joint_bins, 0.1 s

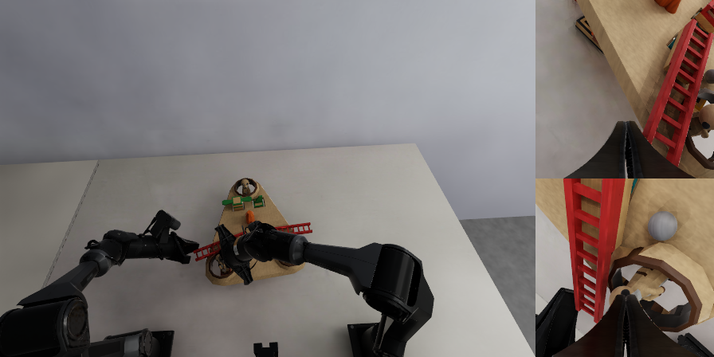R joints 60 102 -70 7 30 110, 209 96 153, 24 51 -82, -75 -45 -49, 0. L joints 8 82 -32 -61 51 85, 252 189 137, 30 -65 -70, -64 -68 36, 0. Camera -96 -35 887, 62 0 -79, -3 -100 -3

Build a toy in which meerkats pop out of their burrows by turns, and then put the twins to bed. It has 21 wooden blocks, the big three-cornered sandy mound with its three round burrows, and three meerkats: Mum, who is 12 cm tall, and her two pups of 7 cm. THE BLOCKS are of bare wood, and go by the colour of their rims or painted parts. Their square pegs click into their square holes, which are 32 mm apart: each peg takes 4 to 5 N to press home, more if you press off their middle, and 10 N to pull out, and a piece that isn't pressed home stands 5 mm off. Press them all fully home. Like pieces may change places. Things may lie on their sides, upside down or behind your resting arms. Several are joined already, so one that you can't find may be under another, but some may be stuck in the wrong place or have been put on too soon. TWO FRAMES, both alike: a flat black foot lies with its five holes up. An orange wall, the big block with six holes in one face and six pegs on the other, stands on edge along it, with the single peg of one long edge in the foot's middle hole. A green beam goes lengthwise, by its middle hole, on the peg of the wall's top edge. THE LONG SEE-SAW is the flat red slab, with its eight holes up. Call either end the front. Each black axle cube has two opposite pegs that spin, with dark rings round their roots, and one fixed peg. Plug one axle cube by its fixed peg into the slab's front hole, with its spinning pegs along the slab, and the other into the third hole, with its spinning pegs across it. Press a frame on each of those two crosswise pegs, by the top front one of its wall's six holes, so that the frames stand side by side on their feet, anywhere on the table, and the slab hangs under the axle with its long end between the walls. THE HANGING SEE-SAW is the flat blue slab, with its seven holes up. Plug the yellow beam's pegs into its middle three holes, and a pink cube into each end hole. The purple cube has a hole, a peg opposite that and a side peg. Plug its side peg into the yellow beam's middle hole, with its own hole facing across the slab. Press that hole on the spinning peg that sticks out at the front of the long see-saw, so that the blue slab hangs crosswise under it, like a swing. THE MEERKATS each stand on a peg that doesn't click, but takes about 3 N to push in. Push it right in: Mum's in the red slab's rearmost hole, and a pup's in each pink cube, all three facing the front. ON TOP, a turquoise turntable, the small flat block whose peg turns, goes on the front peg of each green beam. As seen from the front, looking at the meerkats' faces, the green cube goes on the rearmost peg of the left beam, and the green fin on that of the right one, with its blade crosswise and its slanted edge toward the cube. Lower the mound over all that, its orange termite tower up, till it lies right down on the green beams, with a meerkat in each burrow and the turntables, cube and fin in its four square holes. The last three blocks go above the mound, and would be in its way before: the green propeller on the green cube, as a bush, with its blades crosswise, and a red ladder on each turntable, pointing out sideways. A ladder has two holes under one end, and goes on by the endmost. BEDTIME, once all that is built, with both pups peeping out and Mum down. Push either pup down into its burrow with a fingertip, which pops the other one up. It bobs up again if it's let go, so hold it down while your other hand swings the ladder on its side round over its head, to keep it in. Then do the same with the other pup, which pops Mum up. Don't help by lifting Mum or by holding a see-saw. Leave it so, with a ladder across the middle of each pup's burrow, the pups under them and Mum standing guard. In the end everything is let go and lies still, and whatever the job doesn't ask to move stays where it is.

129 129 129 127 126 129 0 128 128 128 128 128 128 0
